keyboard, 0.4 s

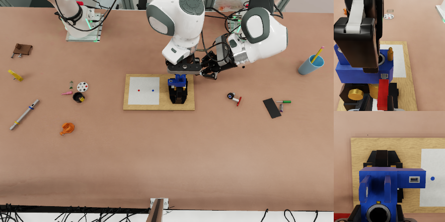R 64 712 428, -1 100 0, -100 -1 1, 46. L 141 725 441, -78 63 1, 1 -1 100, 25. Camera 936, 0 95 32, 100 0 0

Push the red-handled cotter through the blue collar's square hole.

R> x40 L> d11 f3 x1
